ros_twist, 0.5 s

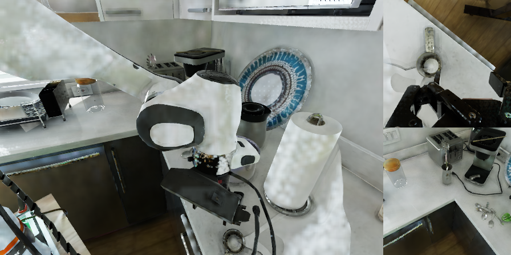R 388 -398 96, -3 -3 -100, -16 99 -2, 80. Camera 147 -557 527, 63 57 -53, 66 -75 -1

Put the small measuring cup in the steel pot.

twist: {linear: {x: 0.005, y: -0.055, z: -0.024}, angular: {x: 0.04, y: -0.02, z: 0.03}}
gripper: {position: 0.080}
